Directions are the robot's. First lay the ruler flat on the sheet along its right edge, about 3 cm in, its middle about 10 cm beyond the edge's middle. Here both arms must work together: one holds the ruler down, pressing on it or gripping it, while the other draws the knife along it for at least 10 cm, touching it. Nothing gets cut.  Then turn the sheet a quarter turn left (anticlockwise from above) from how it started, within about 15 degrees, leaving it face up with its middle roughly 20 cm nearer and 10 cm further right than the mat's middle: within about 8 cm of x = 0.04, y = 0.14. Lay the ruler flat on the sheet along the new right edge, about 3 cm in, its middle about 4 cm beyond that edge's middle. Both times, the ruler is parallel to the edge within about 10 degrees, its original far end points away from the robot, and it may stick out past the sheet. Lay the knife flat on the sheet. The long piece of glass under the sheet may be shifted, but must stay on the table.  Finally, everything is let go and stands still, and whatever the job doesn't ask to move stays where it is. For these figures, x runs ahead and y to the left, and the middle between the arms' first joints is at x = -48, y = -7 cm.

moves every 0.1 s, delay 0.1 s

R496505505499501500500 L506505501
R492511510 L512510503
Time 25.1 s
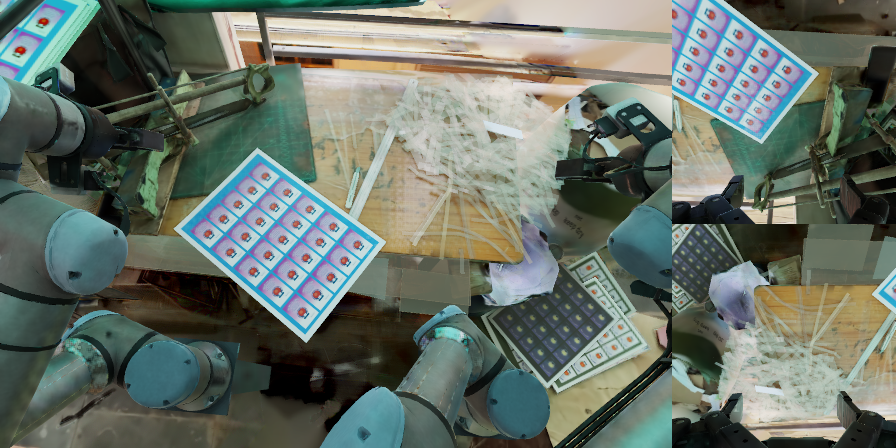C568 R611641326502589545401498510088 L416640341505589546400502507087

R481525525496503501495 L530525507499502500500
R471539538493504502495 L545538510499503501500
R461551551491505502490 L560550513498503501500
R454560559490506502490 L570560515497504501500
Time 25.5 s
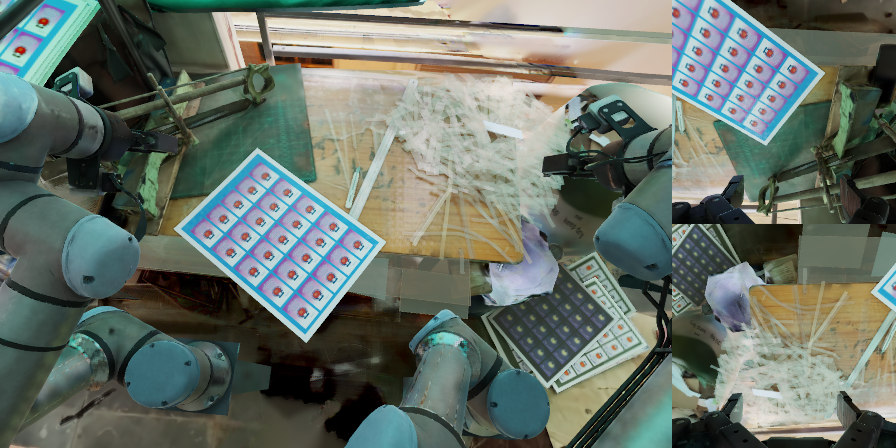C568 R606648333503591542401497513083 L423647343505589545400502508087

R449565564489507502490 L576565516497504501500
R446568566489507502491 L580568517497504501500
R445569568488508502491 L581569517497504501500
R444570568488508503491 L582569517497504501500
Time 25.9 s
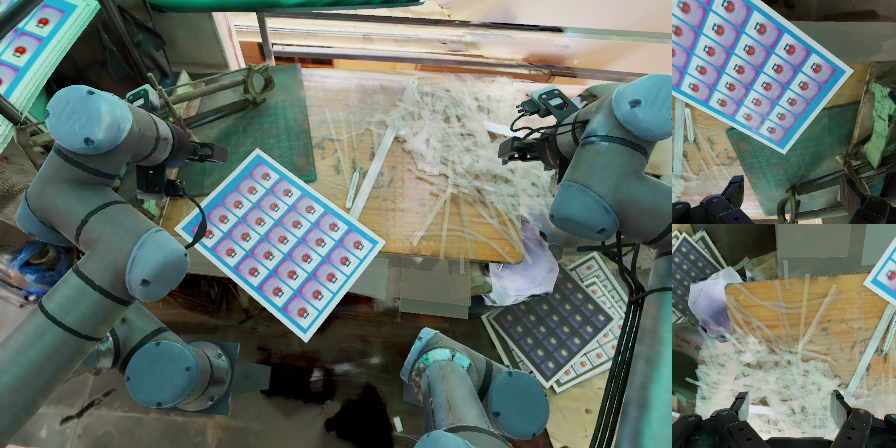C568 R595661346503594534402497518076 L439660347506590543401501511087

R444569569489508502491 L582570517497504501500
R444569569489508502491 L582570517497505501500
R445570569489507502491 L582570517497505501500
R445570568488507502491 L582570517497505501500
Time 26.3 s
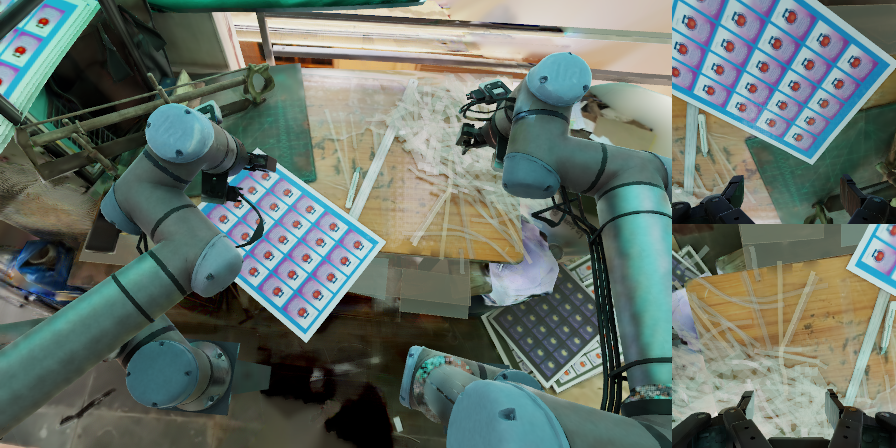C568 R580680364503597523403497525065 L461679353507591540401501515087

R445570568488507503491 L582571517497504501500
R445570568488508503491 L582571516498504501500
R445570569488508503490 L582571516498504501500
R445570569489508502491 L582571517498504501500
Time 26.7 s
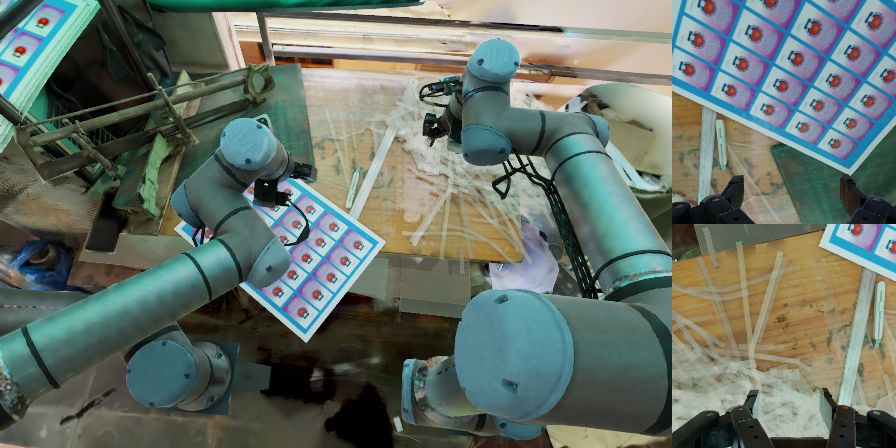C568 R567696380502599513405498531056 L480696358507592537402500519087

R446571567488507502491 L583569517497505501500
R447571564488507502491 L583569518497505501500
R451571557491506502495 L577565516497504501500
R454570551493504502495 L572560515498504501500
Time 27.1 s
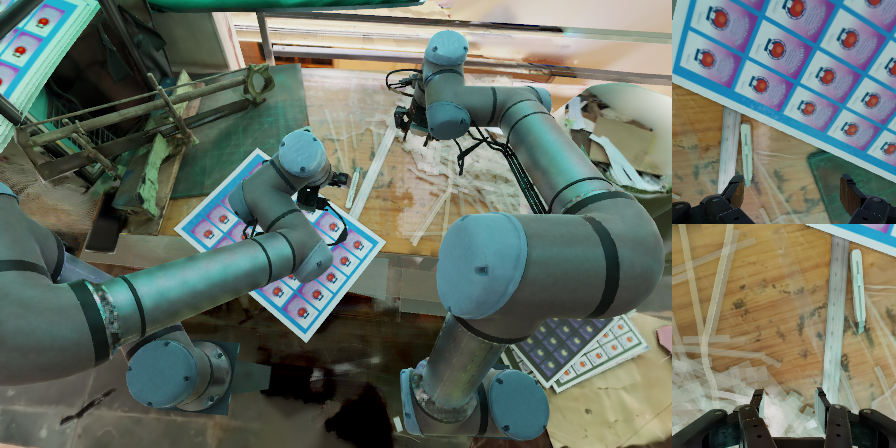C568 R554713396501600503407500537047 L500712362508593535403500523087

R461566540496503501500 L557548512498503500500
R466560532 L544537509
R474548523 L529524506
R481537517 L517514503
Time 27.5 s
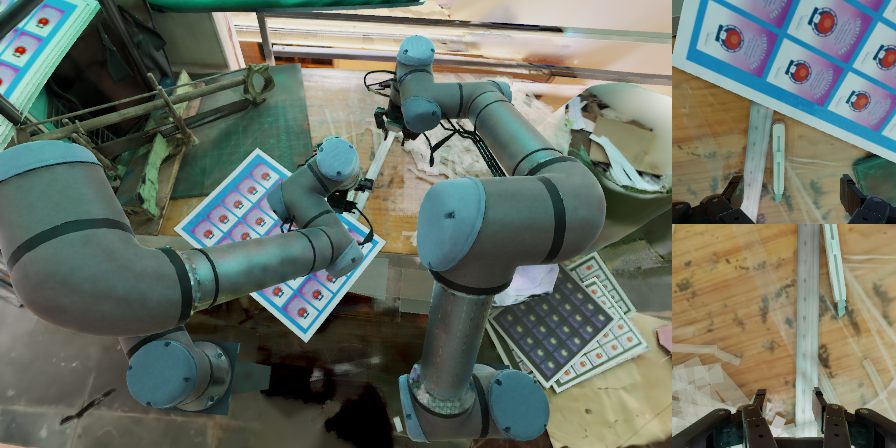C568 R546726404500600500408500539046 L512722365508594533403500525087

R488524511 L510507502
R493514507 L505504501
R496508504 L503502500
R498504502 L502501500
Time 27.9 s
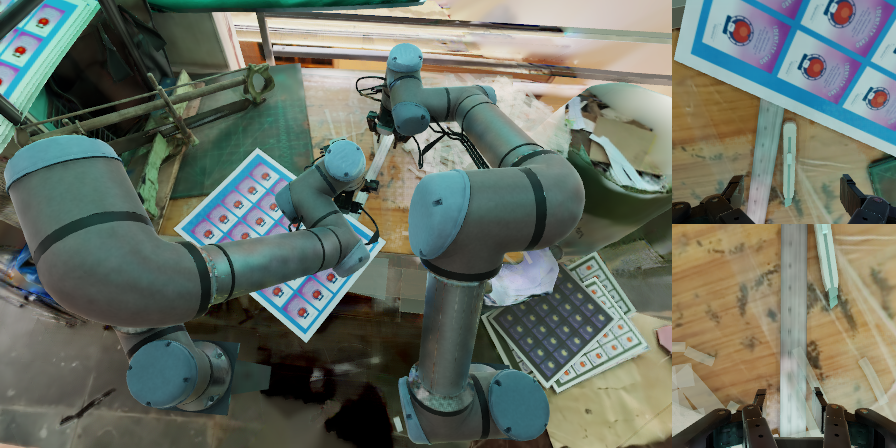C568 R542733407500600500408500540046 L515725366509594533403500525087

R499502501
hold
hold
hold
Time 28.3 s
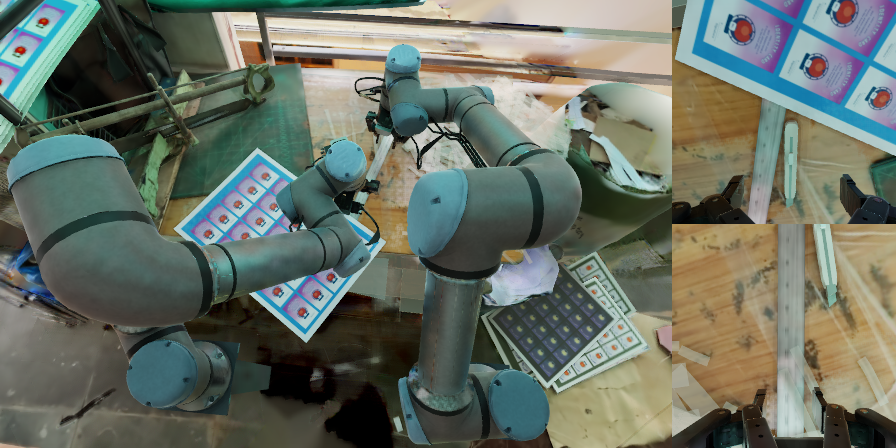C568 R542734407500600500408500540046 L515725366509594533403500525087

hold
R500501499 L500503501500500501460
R499503500 L500506502500500501460
R498508500 L500512504500500501460
R498512500 L501517506
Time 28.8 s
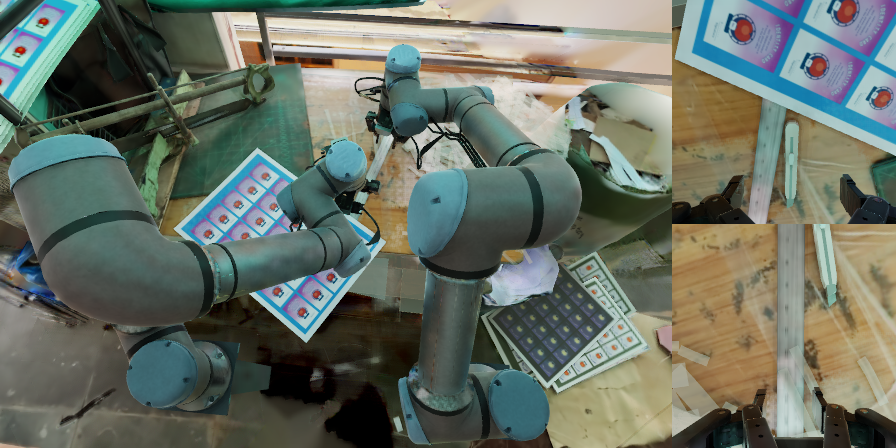C568 R542734408500600500408500540046 L515726366509594533403500525082

R498515500 L501521508500499500460
R498515499 L501523509500499500473
R499513499 L501524509500499500487
R499512499 L501524509500499500487
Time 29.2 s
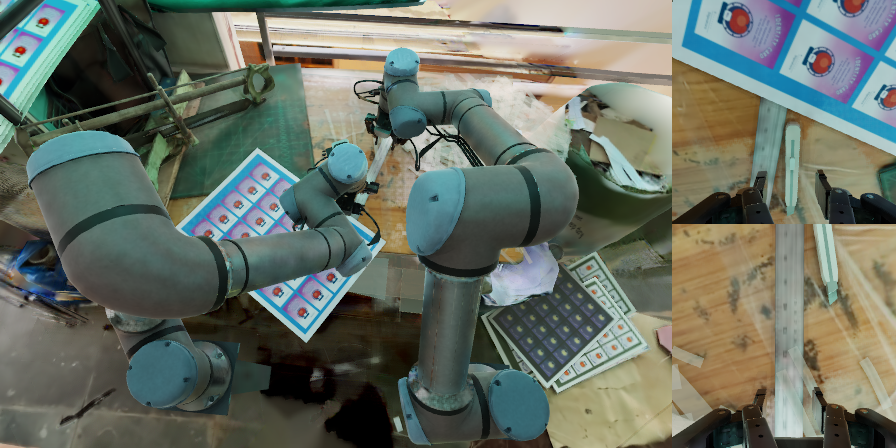C568 R541737408500600500408500540046 L516730368508594533403500525044

R500510499 L501522508500500500493
R500508499 L501520508
R500507499 L501517506
R500506499 L500514505
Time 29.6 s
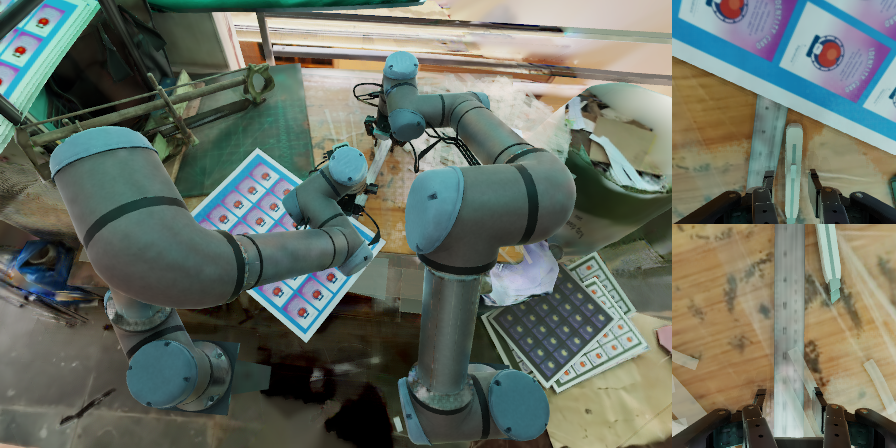C568 R541739408500600500408500540046 L516735369508594533403500524034

R500506499 L500510504
R500505499 L500507503
R500504499 L500505502
R500503499 L499503502
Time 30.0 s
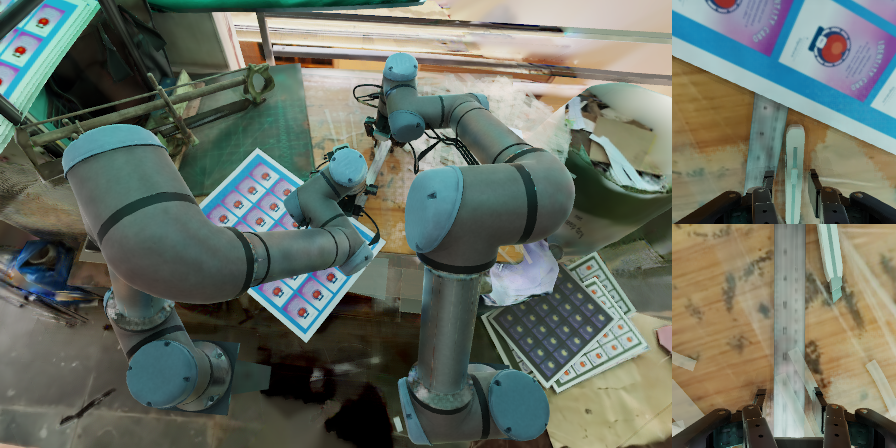C568 R541740408500600500408500540046 L516738370508594533403500525034

R500502499 L499502501500500500466
L499501501500500500466
L499501501500500500466
hold
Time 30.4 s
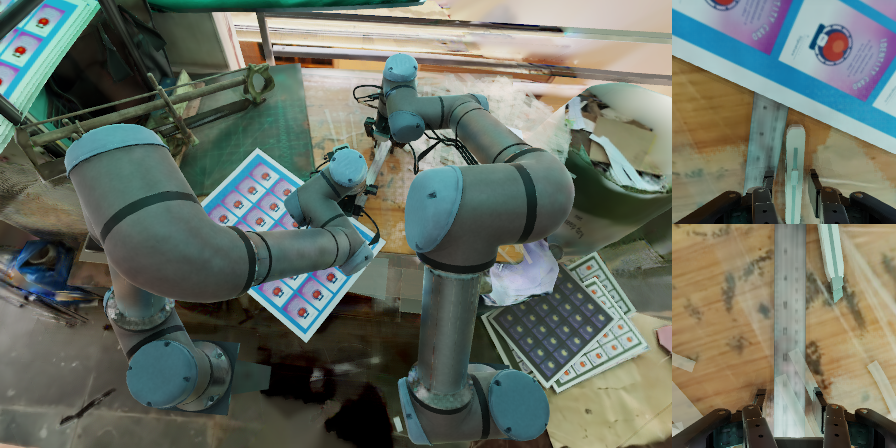C568 R541741408500600500408500540046 L517739371508594533403500525029

L499500500500500500476
L499500500500500500484
L499500500500500500484
L500500500500500500484
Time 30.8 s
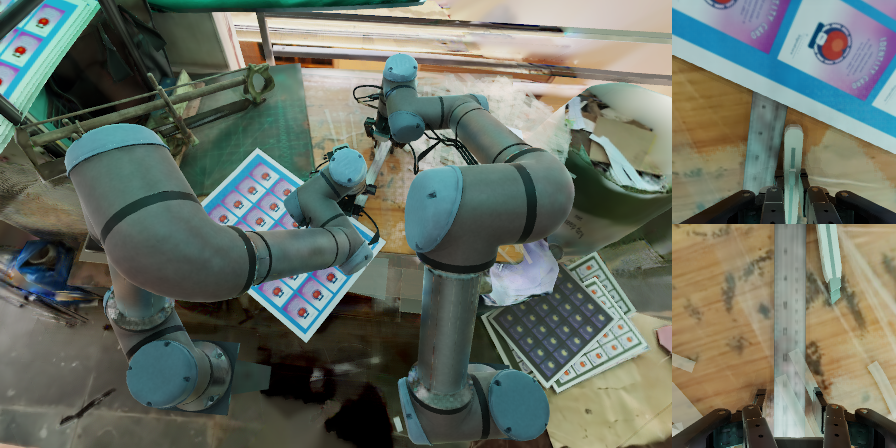C568 R541741408500600500408500540046 L516739371508594533403500525016

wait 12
R500499500 L500494500
R500498500 L500487500
R500498500 L497472497
R500498500 L496457495
R500497500500499500493 L482453479497506502490
R500497500500499500493 L468455463494513504490
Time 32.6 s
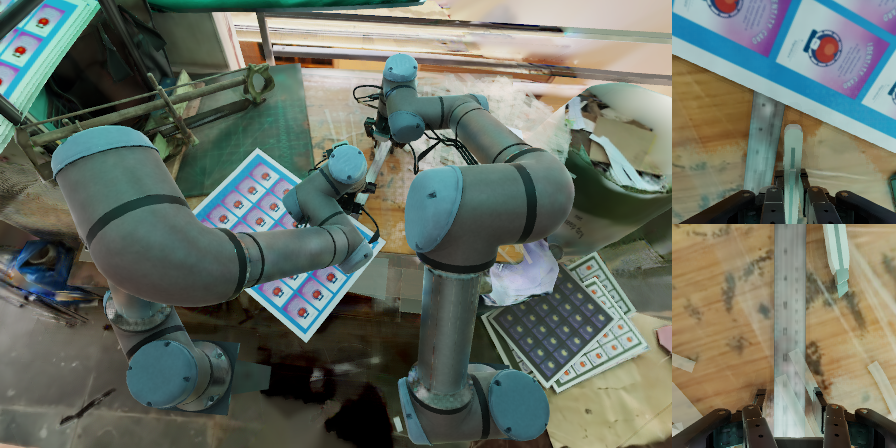C568 R541741408500600500408500540046 L516734370508594533403500525016

R500497500500499500484 L452462445490520506490
R500497500500500500484 L440469431488524508490
R500495501500500500460 L432473423487527508490
R500495501500500500461 L428476419486528509490
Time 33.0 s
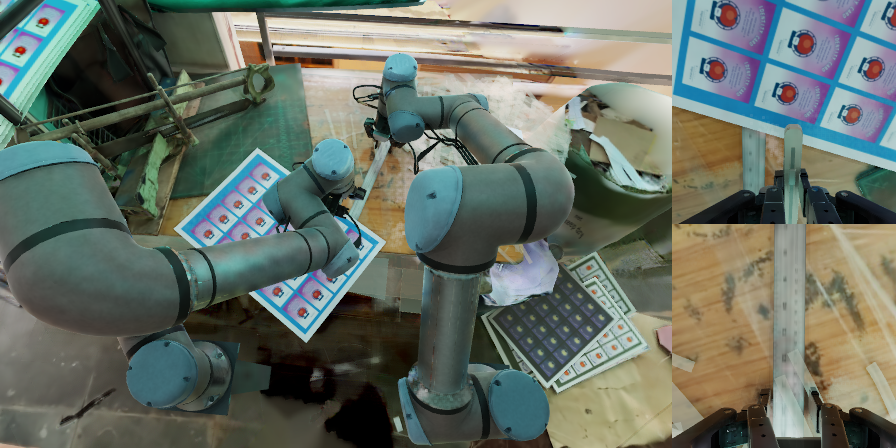C568 R541741408500600500408500539035 L506724358508597525408498538016

R500495501500500500469 L426478417486528509490
R500494501500500500470 L425479416486529509490
R500494502500499500470 L430481421486527508490
R500493503 L434482426487525507490
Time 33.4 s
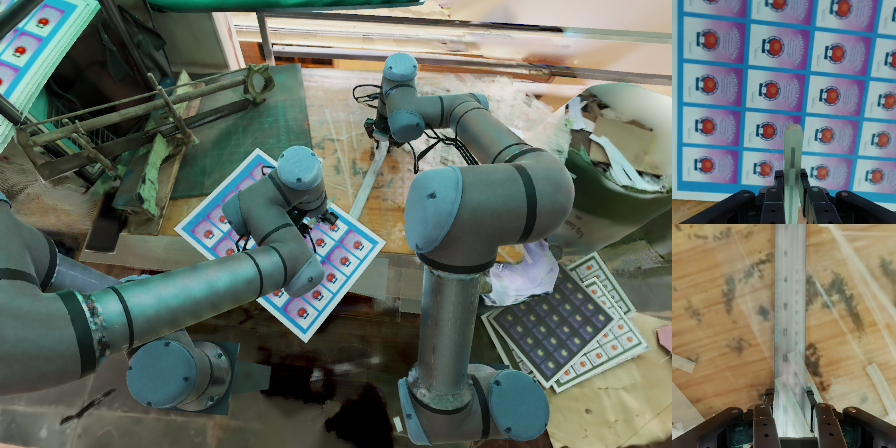C568 R541740407500600499408500539030 L489718338505599512419497559016

R501494506501493500490 L448486441490520506490
R501494508501489500490 L459489454492516505490
R501495510501485500490 L474493470495510503490
R502496511500482500490 L484495482497506502490
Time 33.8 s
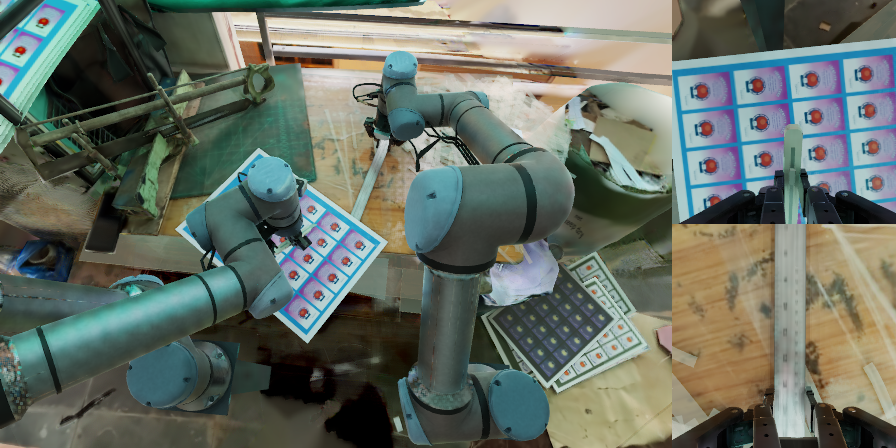C568 R541739408500600500406500535030 L476715323501600502431499572016

R502498511500481500490 L492497491498503501490
R502498512500480500490 L496498496
R502498512500480500490 L498499498
R502498512500480500490
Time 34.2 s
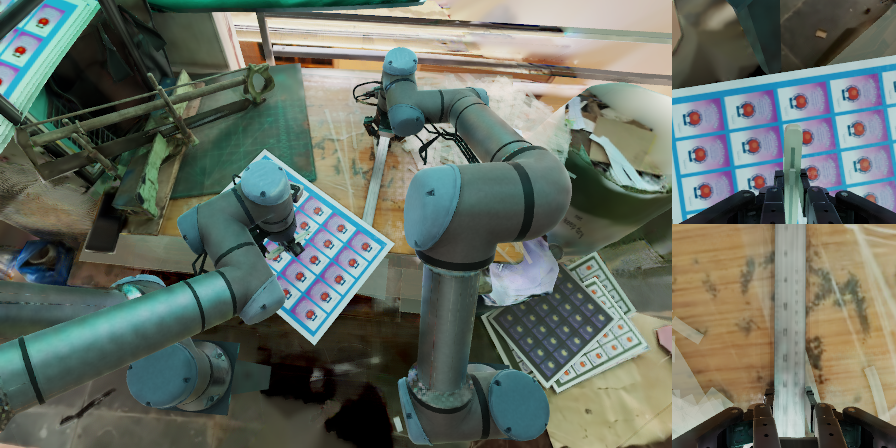C568 R541739410500600499402500520030 L474714320500600500434500575016

R502498512500480500490
R503497512500480500490
R503490511501483500490
R502482510501486500490
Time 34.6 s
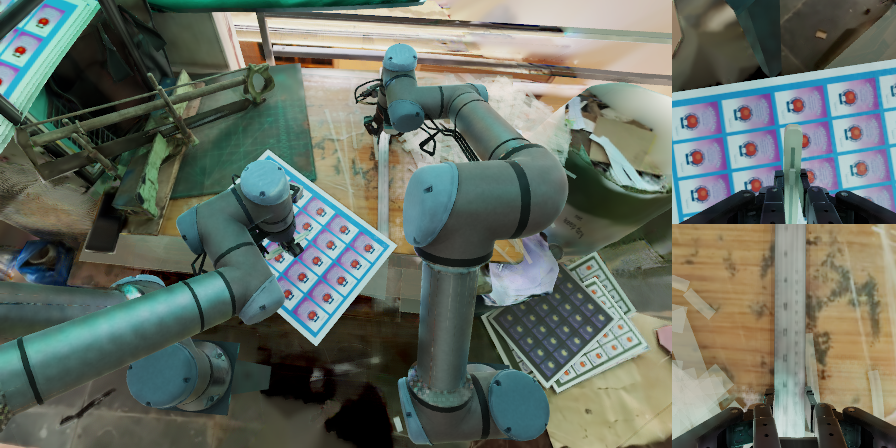C568 R541739413500600499400500502030 L473714319500600499434500575016

R500473501501491500490
R499467492500496500490
R494468470501505500490
R490473451501512500490
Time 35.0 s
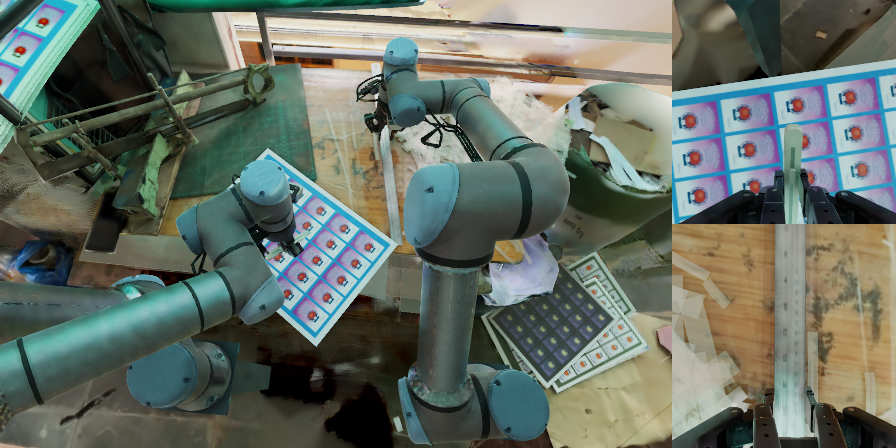C568 R541735413500600499400500495030 L473714319500600499434500575016

R485483432500517500490
R483488421501520500490
R481492413500522500490
R480494409501523500490
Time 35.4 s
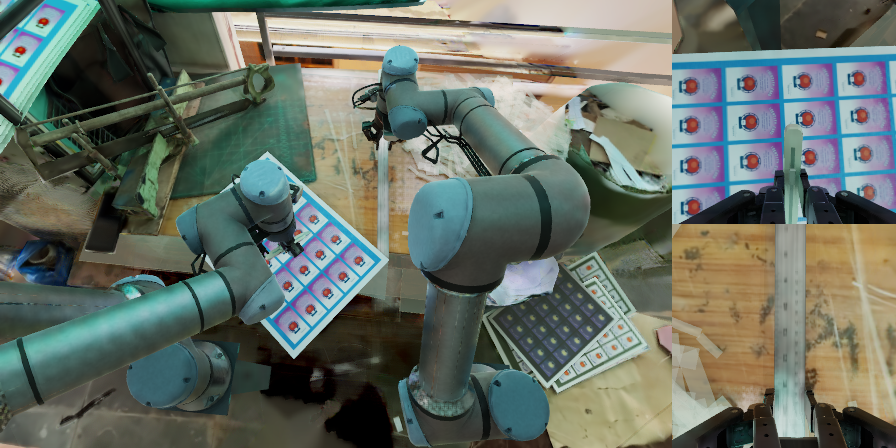C568 R538730399500600499400500507030 L473714319500600500434500575016

R480495408500523500490
R480496407501523500490
R480496407501523500490
R480497406501524500490
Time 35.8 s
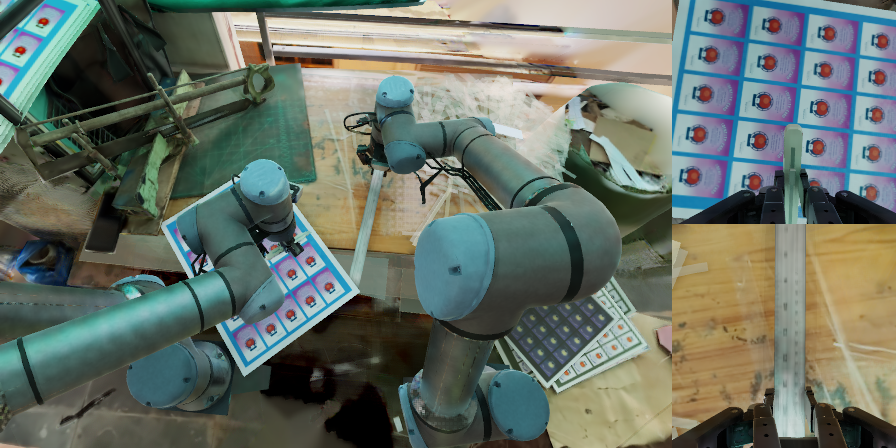C568 R534730377500600499403500526030 L473714319500600500434500575016

R479497406500524500490
R479497406500524500490
R480498408500524500490
R480498410500523500490
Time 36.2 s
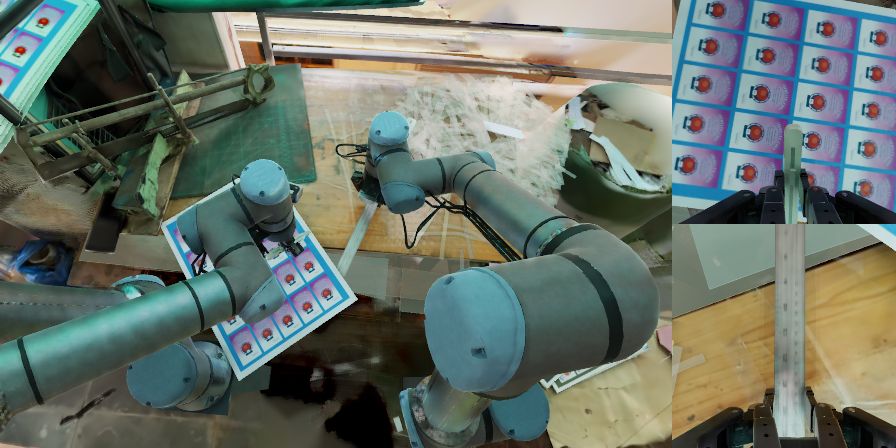C568 R529729354500600499411500545030 L473714319500600500434500575016

R484502424501520500490
R486506437501516500490
R491511457501510500490
R494514474501506500490
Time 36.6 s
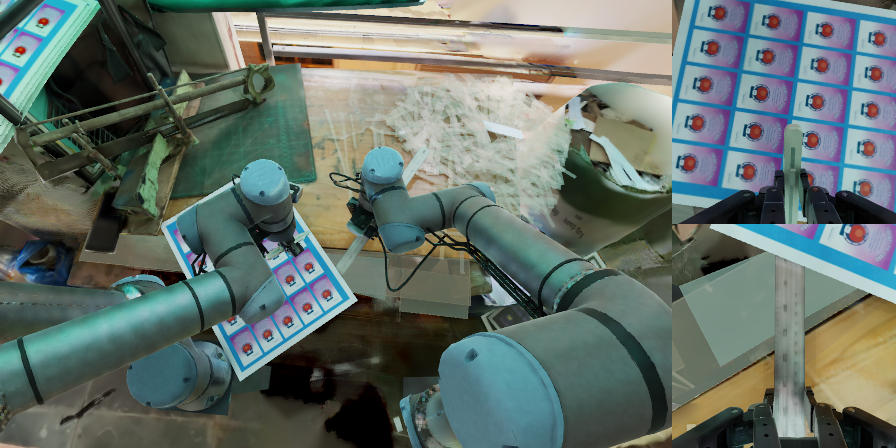C568 R526730335500600499419500559030 L473714319500600500434500575016

R497513486501503500490
R499511494
R500507497
R500504499
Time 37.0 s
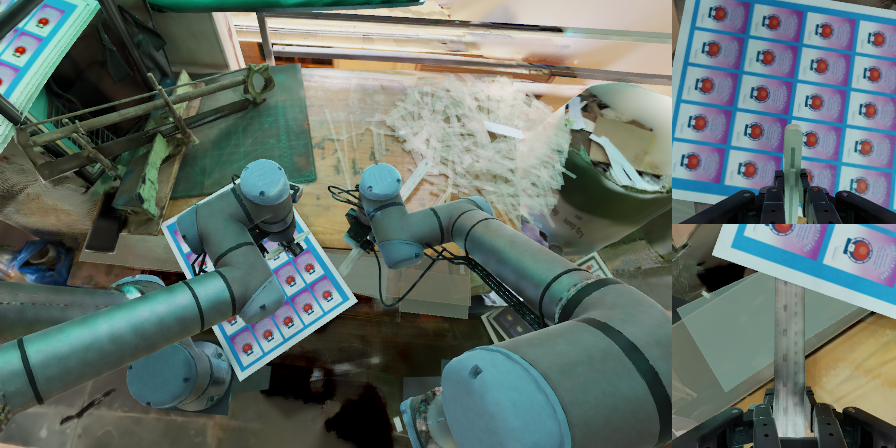C568 R525733330500600500422500562030 L473714319500600500434500575016

hold
hold
hold
hold
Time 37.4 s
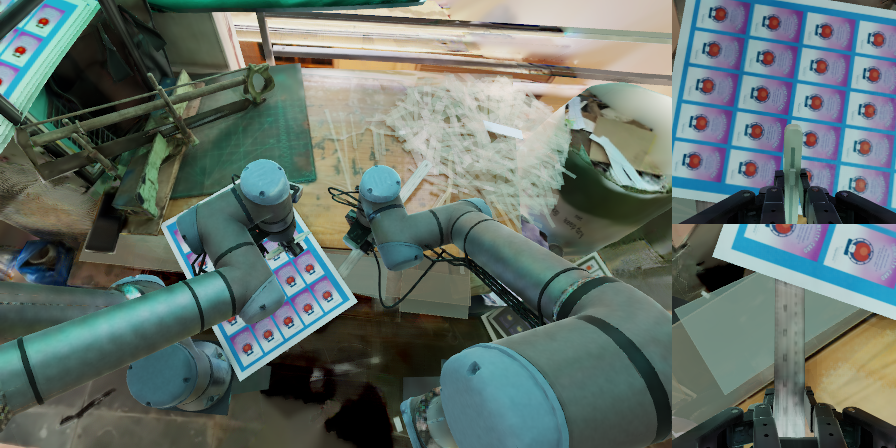C568 R525734329500600500422500562030 L473714319500600500434500575016

R501500503
R502500505
R505499512500499500490
R508499519500498500490
R511498527500497500490
R514498533500496500490
R516498538500496500490
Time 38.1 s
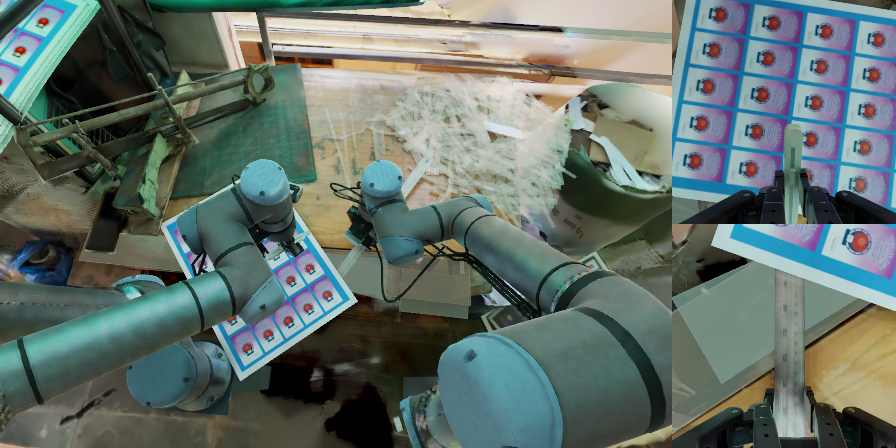C568 R527734334500600500421500561030 L473714319500600500434500575016

R517498540500495500490
R518498542500495500490
R518498542500495500490
R519498543500495500490
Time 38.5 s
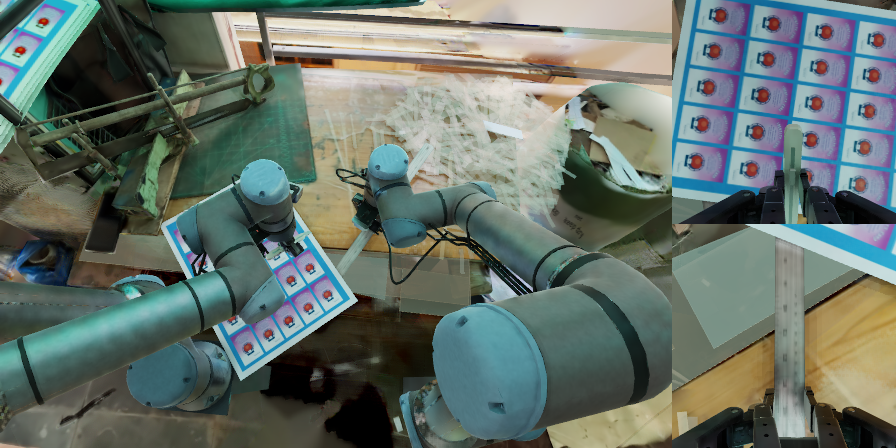C568 R530734343500600500419500558030 L473714319500600500434500575016

R519499543500495500490
R519499543500495500490
R519499543500495500490
R517498539500495500490
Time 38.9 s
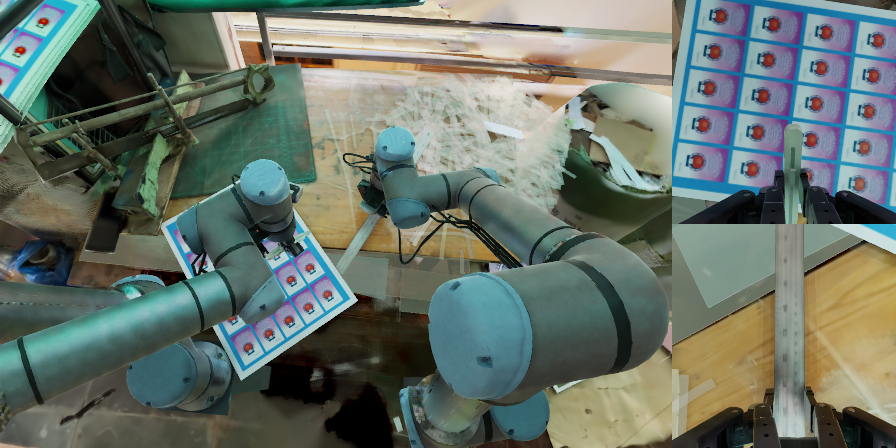C568 R534733353500600500416500555030 L473714319500600500434500575016

R516498536500496500490
R513498529500497500490
R510499522
R507499515
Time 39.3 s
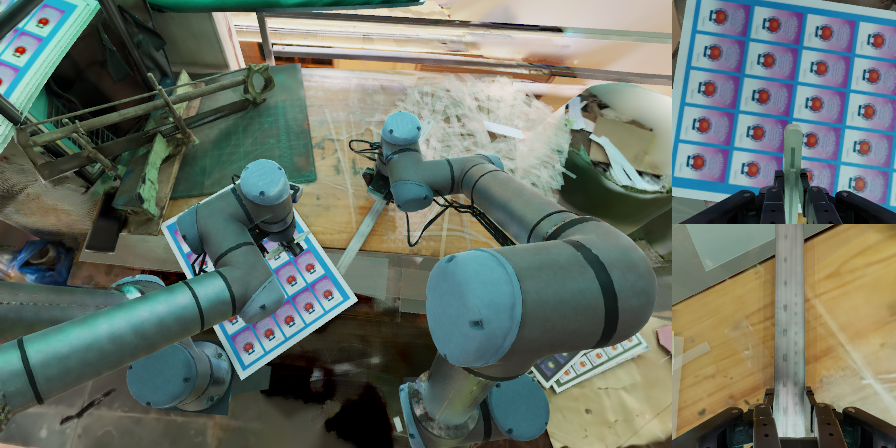C568 R537733361500600500414500552030 L473714319500600500434500575016

R504499509
R502500505
R501500503
R501500502
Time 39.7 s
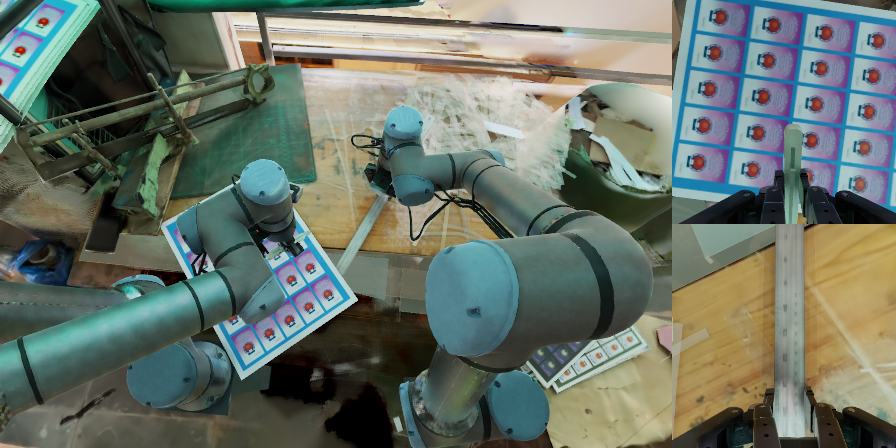C568 R538733364500600500414500551030 L473714319500600500434500575016

hold
hold
hold
hold
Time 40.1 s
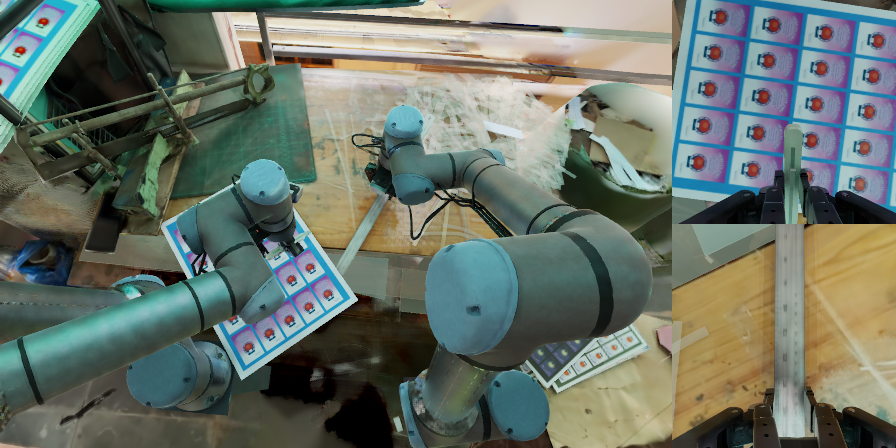C568 R539733365500600500414500551030 L473714319500600500434500575016

hold
R502500503 L494501497500496500490
R505499507 L488501494499493501490
R512499519 L472503487496482502490
R518499529 L456505479493472503490
R524499539 L443506473491463504490
R528499545 L434507468490457505490
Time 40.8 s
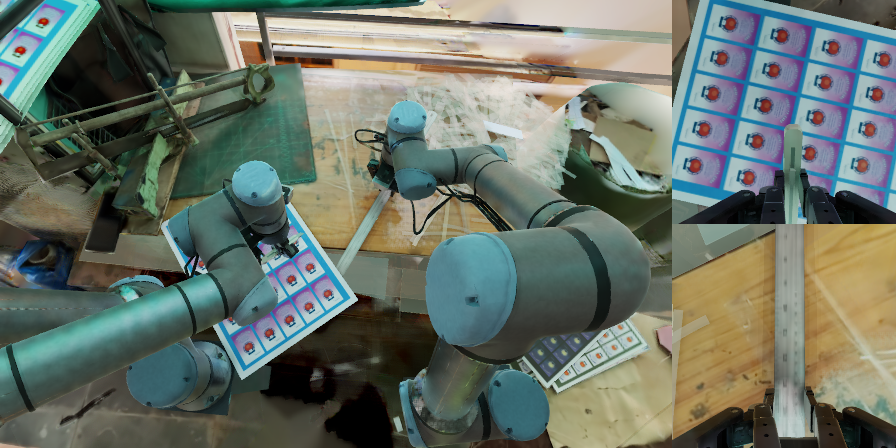C568 R541733368500600500414500551030 L468714317499600497425501566016

R531499549 L429507466489454506490
R532499551 L426508464489452506490
R532497551 L425508463488451506490
R531495549 L424508463488450506490
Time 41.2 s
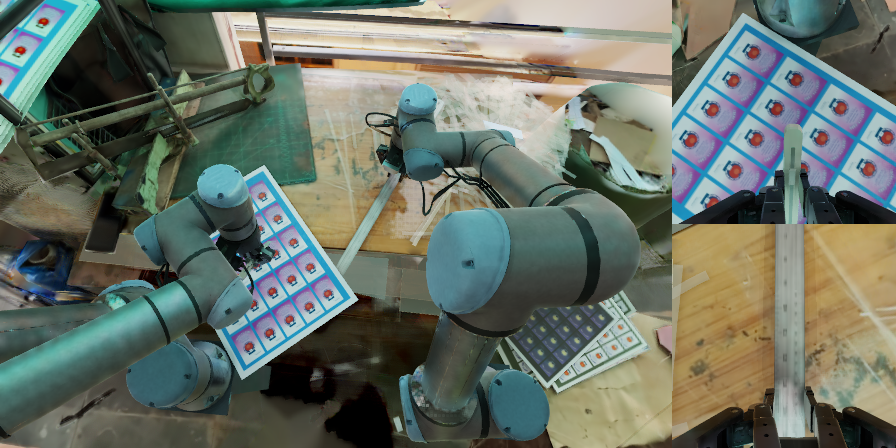C568 R549733381500600500414500551030 L450716308498599486404502530016

R525483540 L424508462488450506490
R520473531 L425508462488450506490
R514466522 L425508462488450506490
R509462515 L425508462488450506490
